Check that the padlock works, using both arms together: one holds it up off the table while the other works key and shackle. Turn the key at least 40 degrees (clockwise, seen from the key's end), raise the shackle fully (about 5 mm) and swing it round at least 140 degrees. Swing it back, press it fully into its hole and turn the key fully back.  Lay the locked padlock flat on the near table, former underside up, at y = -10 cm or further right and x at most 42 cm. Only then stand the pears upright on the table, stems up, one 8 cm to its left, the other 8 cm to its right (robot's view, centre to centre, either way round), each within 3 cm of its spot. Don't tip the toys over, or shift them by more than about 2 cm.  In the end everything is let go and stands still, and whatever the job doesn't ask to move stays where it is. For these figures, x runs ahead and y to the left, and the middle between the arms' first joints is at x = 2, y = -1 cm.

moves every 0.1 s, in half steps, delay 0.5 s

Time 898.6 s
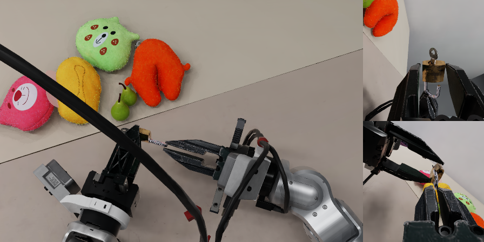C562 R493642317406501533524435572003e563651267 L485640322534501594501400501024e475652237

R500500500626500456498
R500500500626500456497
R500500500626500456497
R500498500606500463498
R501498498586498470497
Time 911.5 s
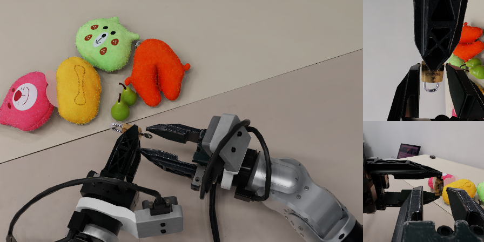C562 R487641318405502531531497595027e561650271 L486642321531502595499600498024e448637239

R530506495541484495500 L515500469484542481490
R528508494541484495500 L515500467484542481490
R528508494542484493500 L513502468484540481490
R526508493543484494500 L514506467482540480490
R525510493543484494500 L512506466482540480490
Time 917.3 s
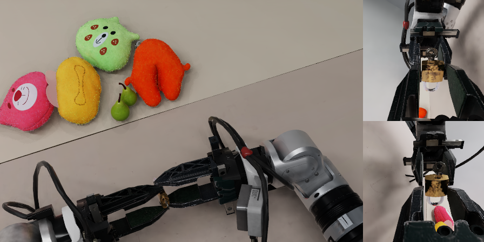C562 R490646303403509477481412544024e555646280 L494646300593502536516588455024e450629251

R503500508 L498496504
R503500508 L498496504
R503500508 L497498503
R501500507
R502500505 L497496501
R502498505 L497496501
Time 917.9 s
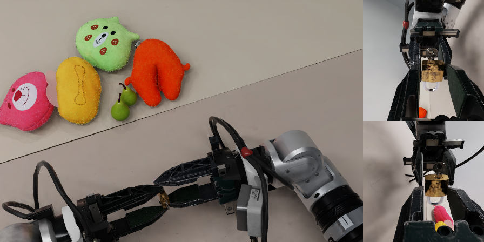C562 R490646303403509477481412544024e555646279 L494646301593502536516588455024e450629251

R502498505 L497496501
R503498503 L498496499
R503498503 L497496501
R503498503 L498496499
R503500503
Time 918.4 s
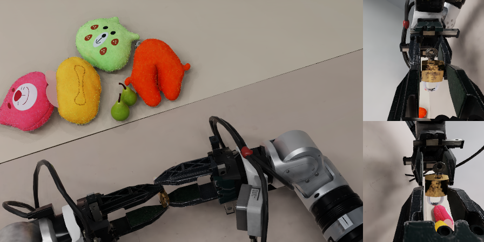C562 R490646303403509478482412544024e555646279 L494646301593502537516588455024e450629251

R503500503
R503500503
R503500503
R503500503 L498498499500500500517
R503500503 L498498499500500500517
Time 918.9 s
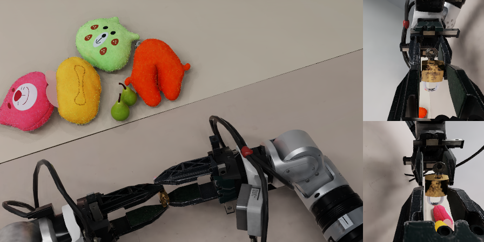C562 R490646303403509478482412544024e555646279 L494646301593502537516588455024e450629251

L498500499500500500515
L501504498
L501504498
L501506498
L501506498
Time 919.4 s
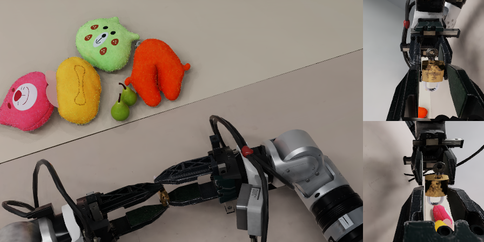C562 R491646304403510479482412544024e555646279 L494645301593501537517588455037e449629251

L478506491
L454506481
R514502508502502486490 L448506485490488498500
R530504516504504469490 L457502494481478492500
R540506523506508457490 L471502503475470488500
R538504524506508457490 L484504508473470482500
R534506522506508457490 L482506512472470484500
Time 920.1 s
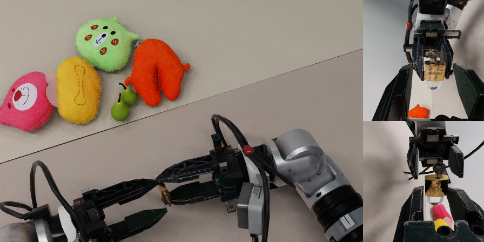C562 R491646304403509479482412544024e556646280 L491645300593500537518588456039e448628249

R533506524506508457490 L480506513472468484500
R531506525508510458490 L481508516472468484500
R530508527508510458490 L483510515472468484500
R530512527509510456490 L484512517472468484500
R529512529510510454490 L484514519471468486500
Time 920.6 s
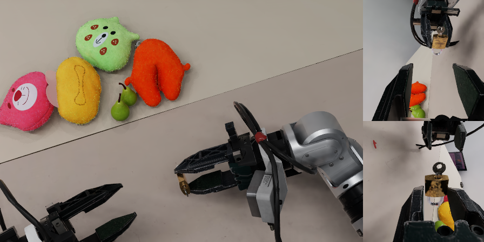C562 R499648308408537485460418542024e563642281 L483644300583500555535578448039e442625242

R527514528510512454490e516454524 L485516520471468486500
R527516528510512454490e514452525 L487516521471468486500
R526522526508512454490 L488518523472468484500
R521522523507512455490 L490518524471470486500
R524522527508512454490 L491518529471470486500
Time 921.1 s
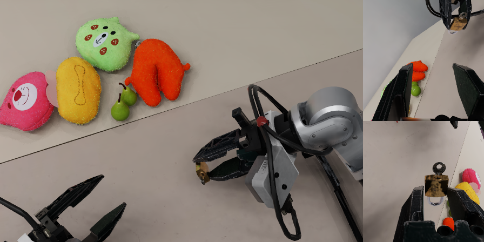C562 R505650313424564492438432540024e567635285 L478644304567503574557562446039e439622236

R525520529510512454490e488460523 L493518527471470486500
R523520529510512454490e487458523 L494520530473468487500
R526526528511514453490 L498520532474468485500
R519530523508514454490 L500518537474470485500
R520526525510514454490 L500518537474470485500
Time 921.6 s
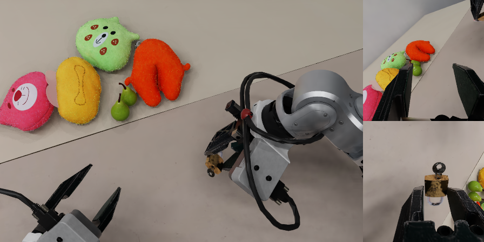C562 R509653317449586500421453540024e567628290 L475646310548512587576544452039e438621235

R521522528512516455490e465472518 L501518539475470488500
R521522528514516454490e462468519 L501520539475468488500
R520532525513514458490 L502520544475468488500
R518542525510512465490 L496520546475466488500
R515538526508510480490 L498518547477468488500
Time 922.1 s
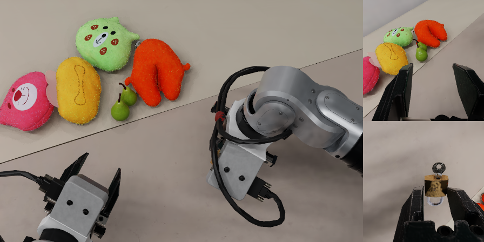C562 R512658320480598507412479542024e562622294 L474651317528526593591525466039e440621240

R511528526508508490490 L498518542479472489500
R508520523508506497490e494486504 L497514535484478491500
R504514517505504498490e496480505 L494508530488482493500
R506506513 L496504526491486494500
R503504510 L499502523494488498500
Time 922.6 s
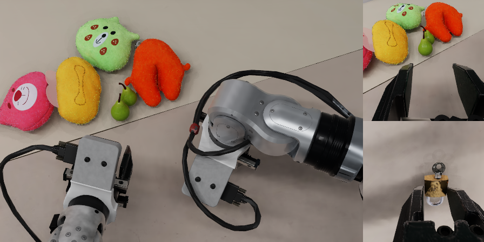C562 R514666323508599512411501546024e555619297 L476655326510542590598509485039e445623249

R499498513 L500500522496490498500
R499498513506502502490 L503498520496492498500
R499500513506502502490e498482504 L502498522495492496500
R500500511e498480504 L501498520497492497500
R503502508 L499496513
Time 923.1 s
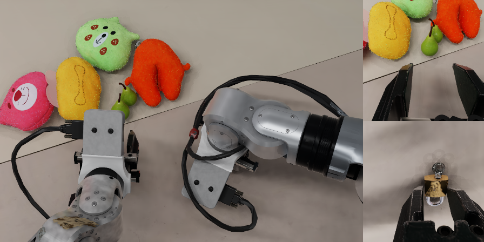C562 R515670324510599513412503548024e553618297 L476659331501551586600502498039e451624256

R503500508 L499494508
R503500508 L501492507
R503500508 L501492507
R503500508 L504492506
R503500508 L504492506
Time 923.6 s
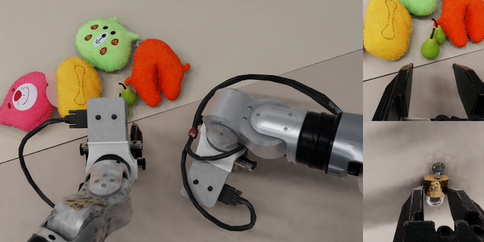C562 R515670325509598515412501547024e553616298 L476660334496556583600499505039e454625259

R503500508 L504490506
R503500508 L504490506
R502500505 L504492506
R502500505 L504492506
R502498505 L504492506
R504500506 L504492506
R504500506 L504492506
R503500508 L502492505
R503500508 L500494504
R503500508 L501496503
R502500505
R502498505
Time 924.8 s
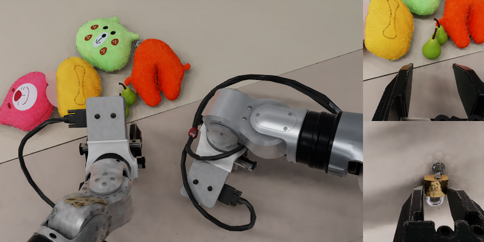C562 R515670325509598515412501547024e553616298 L476660335496556583600499506039e455625260

R502498505
R504500506
R503500508
R503500508
R503500508
R502498505
R502500505502502501515
R502500505502502501515
R504500506502502501513
R501500507
R501500507
R502498505
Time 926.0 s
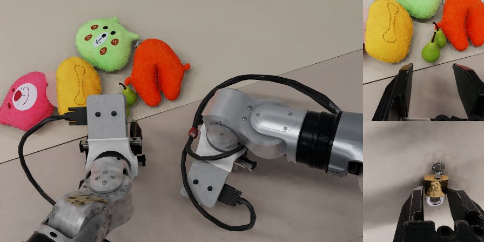C562 R515670325509598515412501547024e553616298 L476659335496555584600500505039e455625260

R502498505
R499474502 L500520517496506500500
R498450499 L500538532493510501500
R497442501503514510500 L493548545492508503500
R495448507502528522500 L485550543494504504500
R496460509501538530500e529476497 L481538536
R494464510502538533500e530476495 L478528528
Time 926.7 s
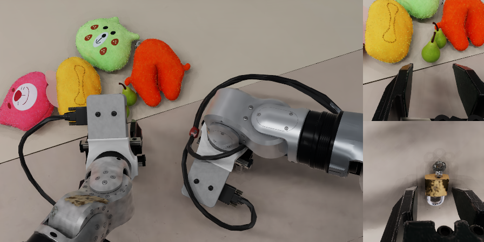C562 R515670325509599515412501548037e554615298 L477660336497555584600499504039e457625261

R494466509502538531500 L481516516
R494470509501538530500 L483508506
R492468510502538531500 L485502500500498504479
R490468513502540531500 L494500500501500503479
R490468513502538531500 L498502499499500502487
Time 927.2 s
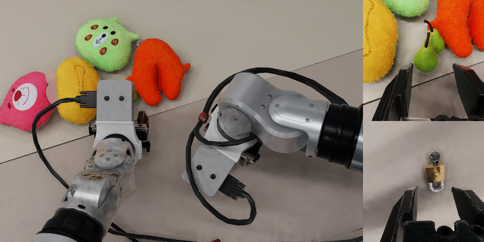C562 R516662324501599513421493560037e558612297 L479667344502558582600498498039e466625266

R490468515504540534500
R490470515504540534500 L496480483
R488470514504540534500 L496458468
R487470516503536529500 L500452442
R489472517504532527500 L515464426499506497500
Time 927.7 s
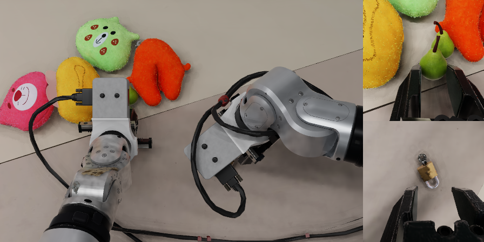C562 R515658324482598513445479581037e564611296 L477668346501558582600499500020e468625267

R491474518506528522500 L510474428
R490478515506528522500 L510480428501506498500
R491476518505530524500 L501486423
R490480515504526523500 L496490425
R489478517504526523500 L500490426
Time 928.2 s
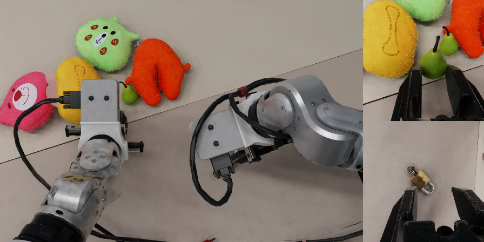C562 R513656325467592519474472592037e567614294 L473662338498558582600501502020e457624261

R488478519504528523500 L497494423
R489478517504528521500 L491496427
R488478519505532524500 L501494455
R487480521507536526500 L505494483
R485480522505538530500 L504500495
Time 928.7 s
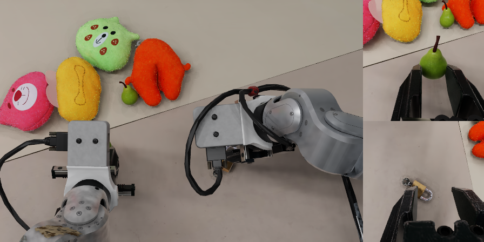C562 R512655325458587525496470595037e568618293 L472659322500558582600502499020e446624250

R485478526505540530500 L498504495
R485480526505542530500 L498502495
R485482526505542530500 L498504495
R487484527503542529500 L498504495
R488486530503542529500 L497504497
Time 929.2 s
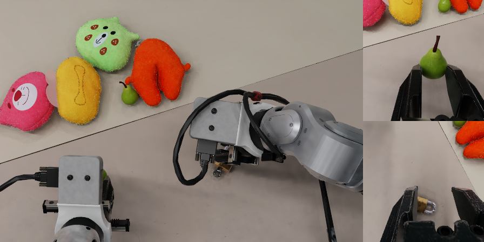C562 R508655326450580534521473594037e565626291 L471658314501557582600501498020e442624242

R489490532504544527500 L498504495
R489492532504544527500 L498504495
R487494532505544526500 L497504497
R487498532505544526500 L498504495
R477500536504538523500 L498504495
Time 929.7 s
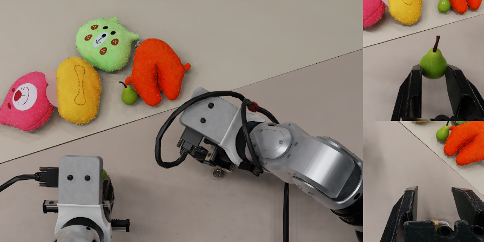C562 R501654327444569547550483585037e556639286 L471658314501557582600501498020e442624242

R469504539504534521500e458508481 L498504495
R464508541504522510500 L498504495
R462504534507510505500 L498504495
R462502525 L499504497
R470502520
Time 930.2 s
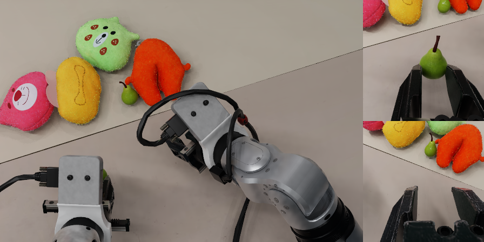C562 R495655331447558562574497567037e545646280 L471658314501557582600501498020e442624242

R475500518
R479498515
R481496514
R481494514
R482494512
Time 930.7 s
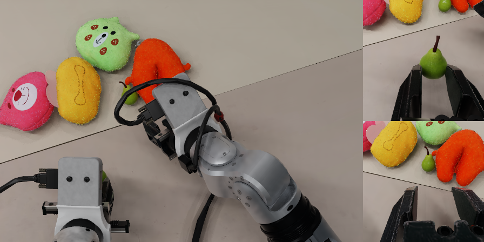C562 R489658338451555567581501559037e539646279 L471658313501557582600500499020e442624242

R480494511
R485492509
R491490507
R494486504
R495484502
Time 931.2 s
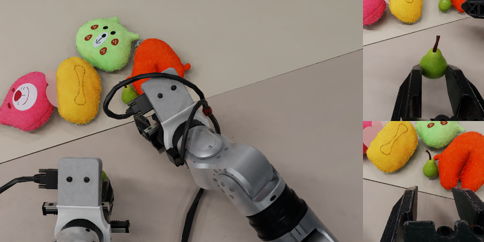C562 R486660340451555567581501558037e537644280 L471658313501557582600500499020e442624242

R495484502
R495486502
R493486501
R493486501
R495486502
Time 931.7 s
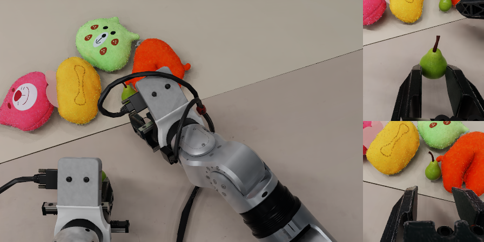C562 R485660341451555567581501558037e536644281 L471659313501557582600500499020e442624242

R495486502
R495486502
R495486502
R495486502
R497488503
R497492501
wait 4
R486506514498506499500
R472514527496512498500
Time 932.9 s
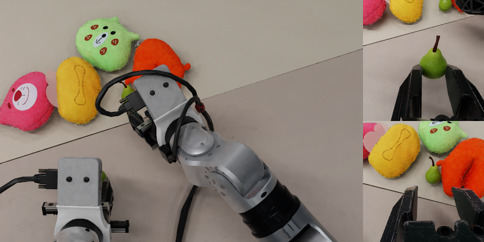C562 R484659341451554568581499559037e534642281 L471659313501557582600500499020e442624242

R465524538494518498500
R472532543493522495500
R482536538495516496500
R494540532497510497500
R507540525
R508532518
R505526509
R506522507
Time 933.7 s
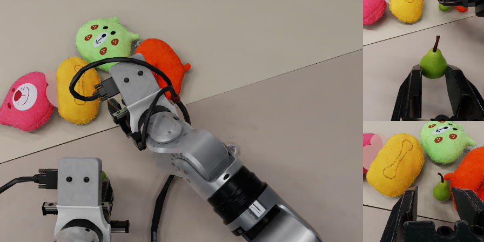C562 R475661348458556571586500551037e527636284 L471659313501557582600500499020e442624242

R506516502
R503508503
hold
hold
R499498502500500500479
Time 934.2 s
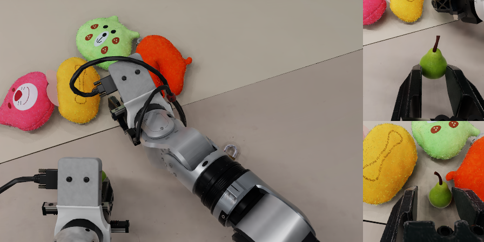C562 R477667351460557572587499549037e523630285 L471659313501557582600500499020e442624242

R499498502500500500479
R500500500500500500488
hold
hold
hold
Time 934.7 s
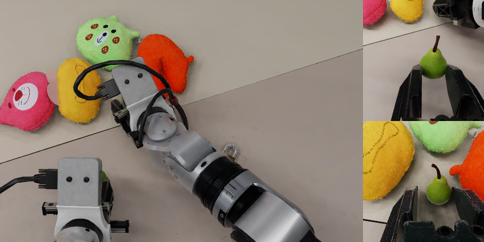C562 R477669351460557572587499549029e523629286 L471659313501557582600500499020e442624242

R520482489500504500500
R539460477500508500500
R532450480502506501500
R534448479504504502500
R555468477502506501500
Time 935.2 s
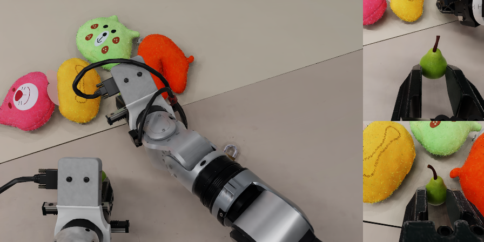C562 R477669351460557572587500549017e524631285 L471659313501557582600500499020e442624242

R570474470499506502500
R572472471501506503500 L513502501
R574478472501506503500 L524504503
R577484471499506502500 L531508504500502500500
R578488471499506502500 L537510504
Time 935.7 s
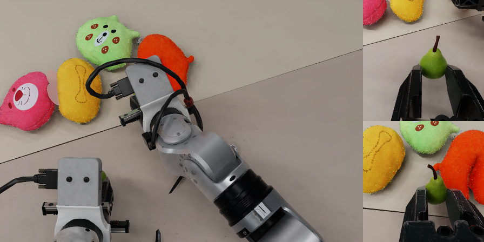C562 R487664347465557574590498544017e531640281 L471659313501557582600500499020e442624242

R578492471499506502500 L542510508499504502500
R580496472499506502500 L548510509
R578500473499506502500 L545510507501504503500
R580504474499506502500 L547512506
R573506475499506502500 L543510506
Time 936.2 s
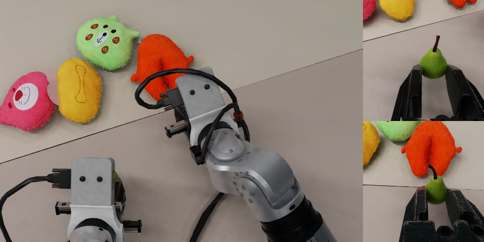C562 R503660341468557576592499540017e541648276 L476660314502558581600499498020e444626245

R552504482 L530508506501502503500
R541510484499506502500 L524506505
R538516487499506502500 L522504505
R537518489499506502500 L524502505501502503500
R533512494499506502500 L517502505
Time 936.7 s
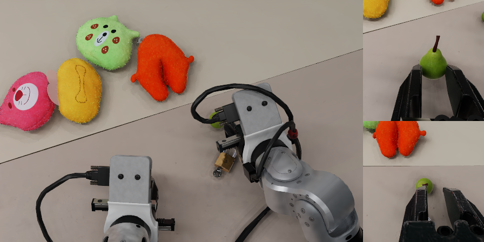C562 R520660335472557577594499535017e551652270 L488663315505558581600498495020e450630250

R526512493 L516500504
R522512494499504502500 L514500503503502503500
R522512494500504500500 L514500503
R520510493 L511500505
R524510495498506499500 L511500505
